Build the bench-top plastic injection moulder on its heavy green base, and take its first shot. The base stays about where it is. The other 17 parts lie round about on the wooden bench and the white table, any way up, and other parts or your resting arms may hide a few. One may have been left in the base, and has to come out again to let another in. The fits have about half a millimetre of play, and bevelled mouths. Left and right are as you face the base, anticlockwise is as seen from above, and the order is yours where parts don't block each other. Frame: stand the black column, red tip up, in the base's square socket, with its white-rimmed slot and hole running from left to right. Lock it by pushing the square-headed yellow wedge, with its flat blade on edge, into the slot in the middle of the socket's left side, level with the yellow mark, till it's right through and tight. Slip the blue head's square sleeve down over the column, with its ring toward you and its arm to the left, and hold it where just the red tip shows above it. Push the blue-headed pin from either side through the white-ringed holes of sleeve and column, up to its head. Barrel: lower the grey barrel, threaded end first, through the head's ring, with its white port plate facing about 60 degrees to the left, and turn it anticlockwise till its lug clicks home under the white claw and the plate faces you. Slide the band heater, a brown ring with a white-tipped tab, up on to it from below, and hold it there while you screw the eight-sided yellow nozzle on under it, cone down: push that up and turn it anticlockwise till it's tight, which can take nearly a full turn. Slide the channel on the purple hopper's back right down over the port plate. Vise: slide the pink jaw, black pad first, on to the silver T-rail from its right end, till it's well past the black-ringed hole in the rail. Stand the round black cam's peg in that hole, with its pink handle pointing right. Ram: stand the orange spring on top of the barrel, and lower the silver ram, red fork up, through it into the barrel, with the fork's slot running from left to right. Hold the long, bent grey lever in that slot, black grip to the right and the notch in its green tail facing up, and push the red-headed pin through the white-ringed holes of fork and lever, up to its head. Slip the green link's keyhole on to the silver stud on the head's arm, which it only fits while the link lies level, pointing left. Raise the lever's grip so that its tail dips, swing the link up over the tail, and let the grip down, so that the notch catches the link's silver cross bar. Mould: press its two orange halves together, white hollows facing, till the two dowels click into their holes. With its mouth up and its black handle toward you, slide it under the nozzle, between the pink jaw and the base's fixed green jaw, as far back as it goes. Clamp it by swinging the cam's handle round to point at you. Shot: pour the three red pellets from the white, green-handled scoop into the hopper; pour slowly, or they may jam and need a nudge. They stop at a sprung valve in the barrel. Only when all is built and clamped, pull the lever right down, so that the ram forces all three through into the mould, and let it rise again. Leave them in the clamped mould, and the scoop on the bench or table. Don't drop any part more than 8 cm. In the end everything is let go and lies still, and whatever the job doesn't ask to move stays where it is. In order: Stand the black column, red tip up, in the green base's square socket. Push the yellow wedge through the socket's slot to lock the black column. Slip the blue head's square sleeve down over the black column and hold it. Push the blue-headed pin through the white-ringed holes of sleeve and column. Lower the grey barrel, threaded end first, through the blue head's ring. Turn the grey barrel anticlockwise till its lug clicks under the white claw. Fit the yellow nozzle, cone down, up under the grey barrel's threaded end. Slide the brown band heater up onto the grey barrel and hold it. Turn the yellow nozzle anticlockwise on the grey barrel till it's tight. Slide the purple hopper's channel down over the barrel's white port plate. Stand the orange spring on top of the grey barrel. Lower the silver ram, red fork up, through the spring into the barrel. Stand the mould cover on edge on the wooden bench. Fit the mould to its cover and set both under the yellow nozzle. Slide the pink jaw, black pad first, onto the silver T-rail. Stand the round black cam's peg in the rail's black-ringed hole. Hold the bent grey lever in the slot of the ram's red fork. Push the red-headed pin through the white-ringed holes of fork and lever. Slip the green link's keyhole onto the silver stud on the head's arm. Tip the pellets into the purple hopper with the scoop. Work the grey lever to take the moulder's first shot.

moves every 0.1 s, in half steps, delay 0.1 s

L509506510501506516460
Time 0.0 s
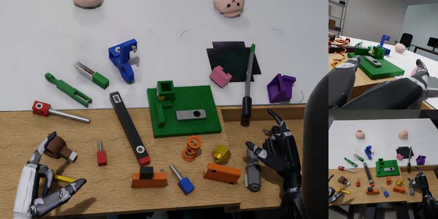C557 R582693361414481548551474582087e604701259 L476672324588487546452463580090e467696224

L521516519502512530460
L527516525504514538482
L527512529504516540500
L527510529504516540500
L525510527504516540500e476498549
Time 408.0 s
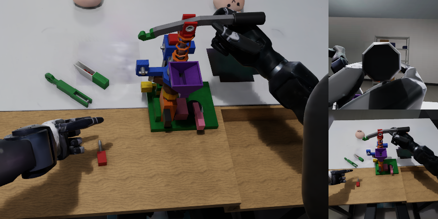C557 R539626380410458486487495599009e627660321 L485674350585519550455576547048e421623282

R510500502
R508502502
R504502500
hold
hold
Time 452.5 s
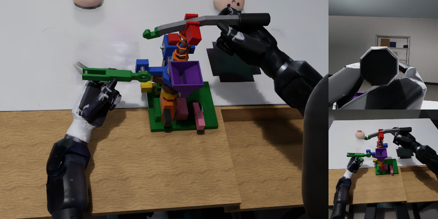C557 R541626380410459485486494599009e629658321 L494664371562422508488500599016e480697278

hold
hold
hold
L500500496500492496490
L500502492502484492490
L500506492500486492490
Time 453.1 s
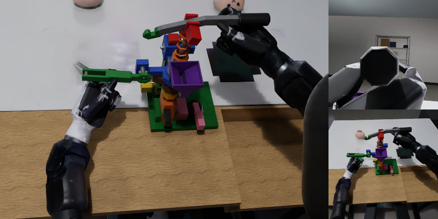C557 R541626380410459485486494599009e629658321 L493664370561421508486499599016e480697278

L506508496500494496490
L504504500
hold
hold
hold
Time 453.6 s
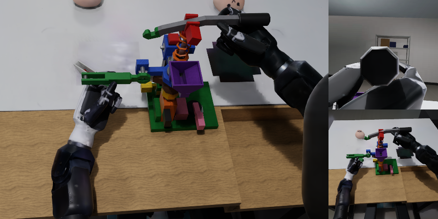C557 R541626380410459485486494599009e629658321 L494664369559420510483499599016e483698276

hold
hold
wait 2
L500502504
L500504508498498498490
L500502508
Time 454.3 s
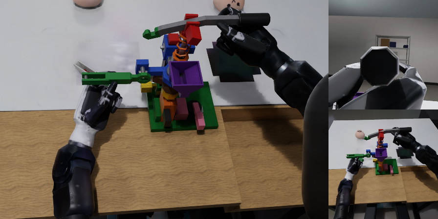C557 R541626380410459485486494599009e629658321 L494664370559420510482499598016e483698276

L502498506
L502496508
L499496512
L499496516
L499494516
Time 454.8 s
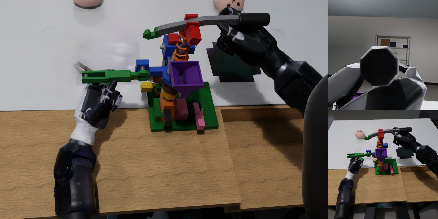C557 R541626380410459485486494599009e629658321 L493665372558419512481501598016e484698277

L499496510
L500498504
hold
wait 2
L500498506
L499498512
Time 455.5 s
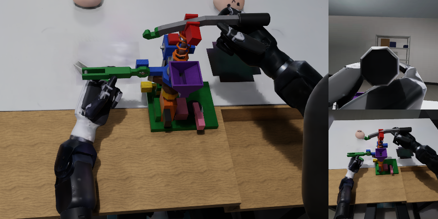C557 R541626380410459485486494599009e629658321 L493665374558419512481501598016e484697280

L499498516502502500490
L499498512
L500496508
L500496504
hold
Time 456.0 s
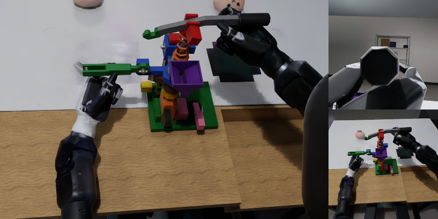C557 R541626380410459485486494599009e629658321 L493665376558419511482500598016e484696282

hold
R500496498500504492495 L502490498497500514490
R500492496501508484495 L504482496497500528490
R500492496503506486495 L498478494496498538490
R502494498504502494495 L498478494496498538490
L498478494496498538490
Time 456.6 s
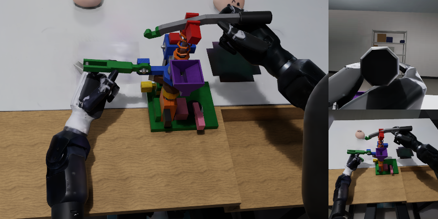C557 R541625380407464488489495599009e631656321 L494662376571430513480498598016e478695281

L500480494494500538490
L502480494494500540490
L504478496496498540490
L506478496496500540490
L508478498496500538490e422460506
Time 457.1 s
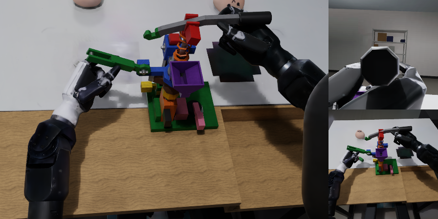C557 R541625380407465488489495599009e631655321 L495657375588456516480497598016e467691281

L510480499496500540490e415450510
L508482498496500542490
L506482500496500540490
L508482500496500534490e441446517
L510486499497500526490e445448515
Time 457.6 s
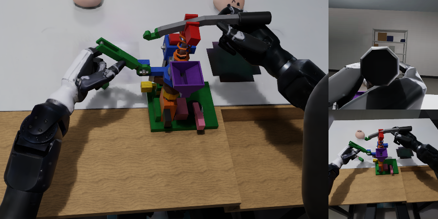C557 R541625380407465488489494599009e631655321 L498653375597485518481494598016e453682284

L508488498497500526490
L506488500497500528490
L510488501497500526490
L504490500499500518490
L498492500499500510490
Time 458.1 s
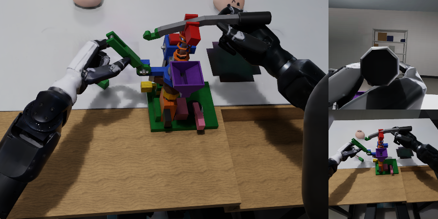C557 R541625380407465488489494599009e631655321 L500651375598505519481493598016e442670287

hold
hold
hold
hold
hold
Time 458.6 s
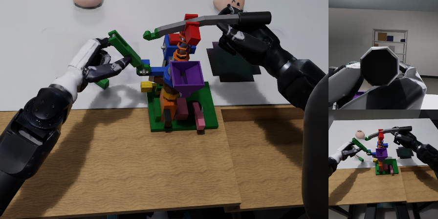C557 R541625380407465488489494599009e631655321 L500650375598507519482493598016e440667288

L512494501500500502508
L522490501500500504500
L526486501502502506500
L520486501e485464517
L518488501e487466515
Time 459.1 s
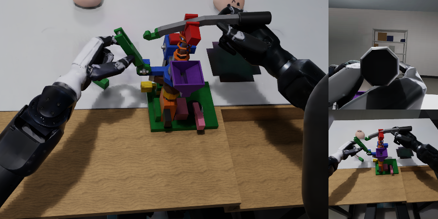C557 R541625380407465488489494599009e631655321 L502649376597510520480493598016e438664290

L516492499
L512494499
L514496499
L518496499e491470512
L522496499e489464515
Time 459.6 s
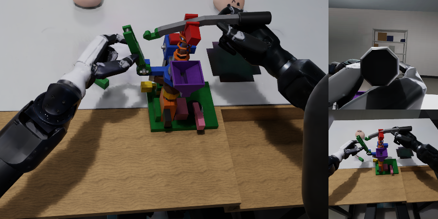C557 R541625380407465488489494599009e631655321 L504649376597511520480493598016e437659291

L518494499
L512496499
L510498499
L506500498
L506500498
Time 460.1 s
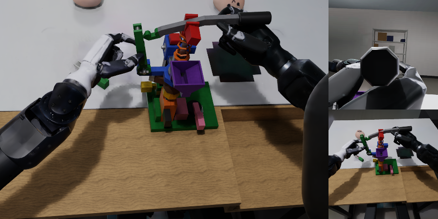C557 R541625380407465488489494599009e631655321 L506648376597512520481492598016e436655293

L506500498
L506500498
L506500498
L504500498
L504500498
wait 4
R500498498500504496508
R500496496500506494500 L498500500
R502496498500506494500 Le488474503
Le486466503
L498498502
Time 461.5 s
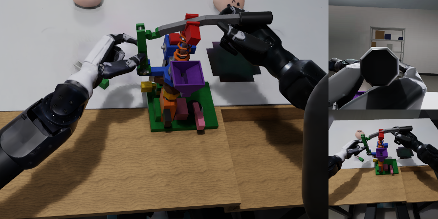C557 R541625379406467490491495600009e632655321 L507648376598510520481492598016e435654294

L502498502
L504500500
L508500500e493464512
L508500500e493464512
L502498500
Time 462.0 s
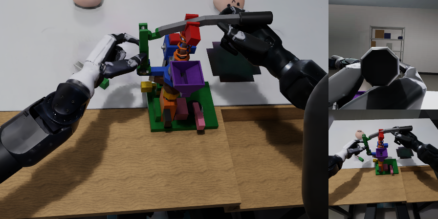C557 R541625379406468491492495600009e632654321 L508648377597511520481492598016e435650295

L500498500
hold
hold
hold
hold
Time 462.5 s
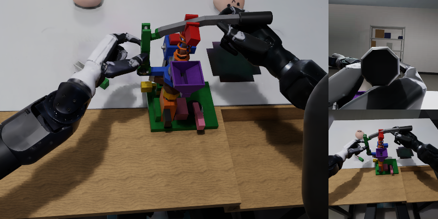C557 R541625379406468490492495600009e632654321 L508648377597511520481492598016e434648296

hold
hold
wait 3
L504500502
L510500501
L510500501
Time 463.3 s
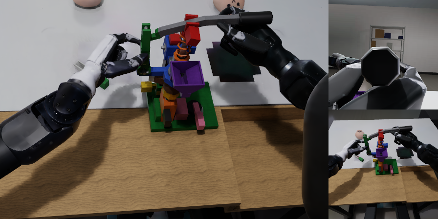C557 R541625379406468490492495600009e632654321 L508648376597511520481492598016e434648296

L510500501e502490508
L508502500e502490506
L504500500
hold
hold
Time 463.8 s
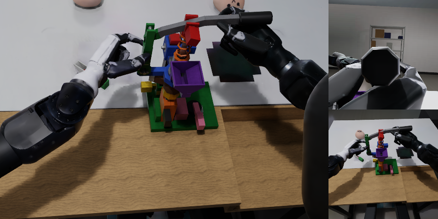C557 R541625379406468490492495600009e632655321 L510648377597511520481492598016e434646297

hold
R500504500499498510500
R500508500499498518500
R504510504499500522500
R502512502497500522500
R502516502497500522500
R500518500497500520500
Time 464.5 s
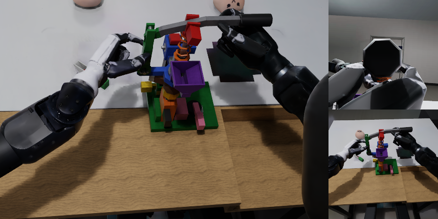C557 R542625379410457490492493599009e629660319 L510648377597511520481492598016e434646297

R500516500497500512500
R498512500498500506500
R498508502
R500506502
R500506500
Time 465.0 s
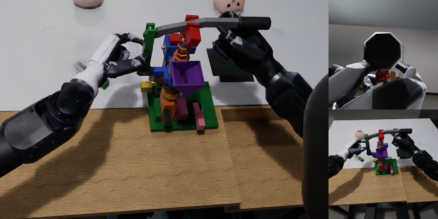C557 R542626379414450490493493599009e627664318 L510648377597511520481492598016e434646297

R500506500
R500506500
R500504502
hold
hold
hold
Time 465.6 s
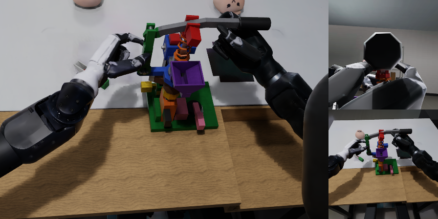C557 R542627379414449490492493599009e626664318 L510648377597511520481492598016e434646297

L502500500
L506500500
R500502500500498504500 L504500500
R500504500500498508500 L504500500
R498506502498500510500 Le498480506
R496506498497500512500 Le498478508
R496504496498498508500e480522491
R494502498e486516493
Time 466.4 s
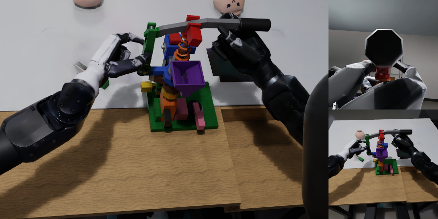C557 R542627380417445490493493600009e625666317 L510648377597510520481492598016e434644297

R494502498
R496502496
R496500496
R496498498
hold
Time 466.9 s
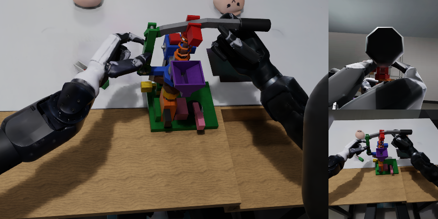C557 R542627380418443491493494600009e623668316 L510648377597511520481492598016e434644298

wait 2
R494494498500500494500
R492488500501500488500
R494494500501500488500
R496498500502500492500
hold
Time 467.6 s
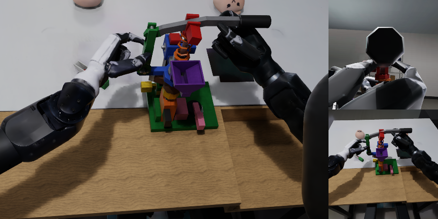C557 R542626380416446491493494600009e624666317 L510648377597511520481492598016e434644298

R498504500
R498504500
R498504500
R498504500
R498504500
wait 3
R498504498498498506500
R498508498497498514500
R498506498499498520500
R496506496497498522500
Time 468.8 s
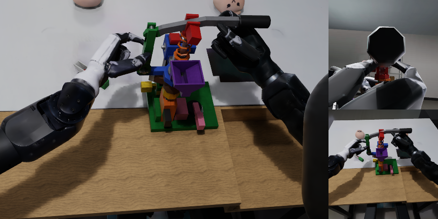C557 R542626380417446491494493600009e623667317 L510648377597511520481492598016e434644298

R496502498497498514500
R498498498498498508500e482518491
R500496498e488512493
R500496498
R500496498
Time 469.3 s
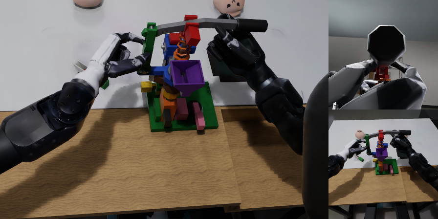C557 R541628380421439491494494600009e619671315 L510648377597511520481492598016e434643298

R500496498
R500496498
hold
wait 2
L502500500500500500530
L502500500500500500530
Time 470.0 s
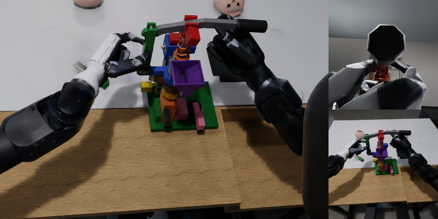C557 R541628380421439492494494600009e619672315 L510648377597511520481492598016e434643298

L500500500500500500516
R508498504 L488502507
R508500504 L488504505
R506500504 L492502504
R504498502 L494502504
L496502502
L496500502
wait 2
R500500500500500500530
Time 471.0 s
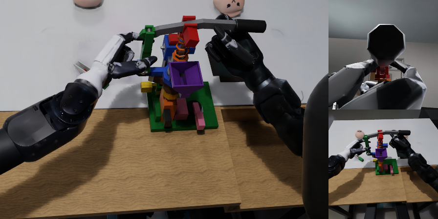C557 R540627379422438490492494599009e618672315 L512647376598510518483492598035e434644298

R500500500500500500530
R500500500500500500517
R500500500500500500505
hold
hold
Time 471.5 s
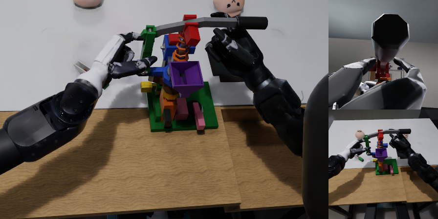C557 R540627379422438490492494599029e618672315 L512647376598510518483492598035e434644298

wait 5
R518514503 L478490495500500500506
R534526504 L454478492500500500506
R548540508 L438474491502502508500
R554542509 L432472493505504514500
R564538499e530522465 L452486498507506522500
R573532490e538522458 L470494506511508529500
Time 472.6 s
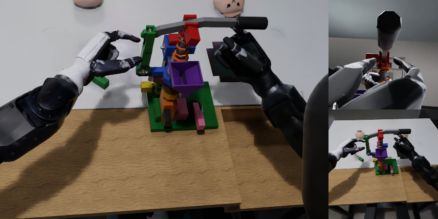C557 R548633380422438489491493599029e623673311 L503645374598516514487491599038e429638293

R557532489 L488496507509508524500
R557526485 L494500506507508524500
R569512481 L494504506509510528500
R571506484 L494504506509510526500
R571502486 L494502508507510524500e501464510
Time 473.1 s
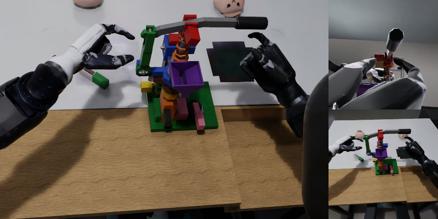C557 R564637377422438490492494600029e632675304 L501645375593535508498482598038e428632294

R573492486 L496504506507510526500e503462510
R569488487 L496496506511510527500
R540496494 L498492508513512529500
R516502497 L498500508512514533500
R502502498 L500508508512516537500
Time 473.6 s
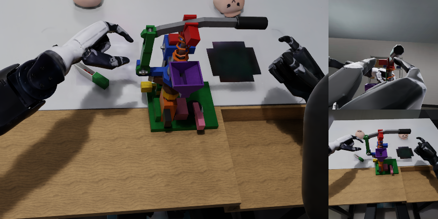C557 R577635375421439491494494600029e642673299 L499649376582557503511478597038e429626296

R498500498 L504506508512518537500
R498500498 L507506510510518537500
L511510513510516537500
L513514517512516537500
L513518521512516537500
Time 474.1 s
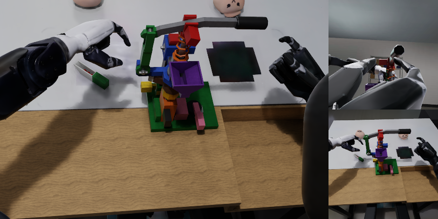C557 R577635375421439491494494600029e642673299 L497653378562578500528477593038e432621299

L513526527510516537500
L512530531510514539500
L510540533510512539500
L510548533510512539500
L504560530510510539500
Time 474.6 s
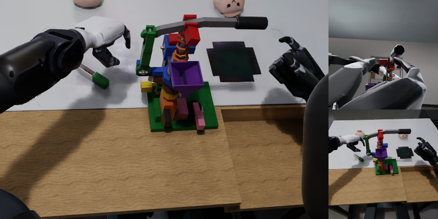C557 R577635375421439491493494600029e642673299 L497663385530595504545482587038e439618307

L501568524510510539500
L505546514507506522500
L501546512507504520500
L489558517511502529500
L491554512509502524500
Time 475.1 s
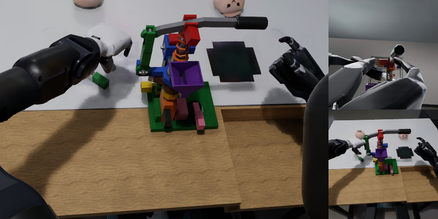C557 R577635375421439491493494600029e642673299 L495675390504599510554489584038e445620313

L494560510509502522500
L489564513511502527500
L492558510507502522500
L496552510507502520500e520540509
L493544514509502522500e518540509
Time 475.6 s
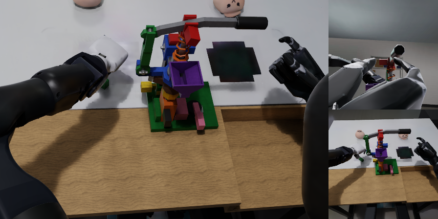C557 R577635375421439491493494600029e642673299 L491688393483597518556494582038e450625316

L492548510505500520500
L496542504503502514500
L498532508505502514500
L499524510505502514500
L503518510505502512500
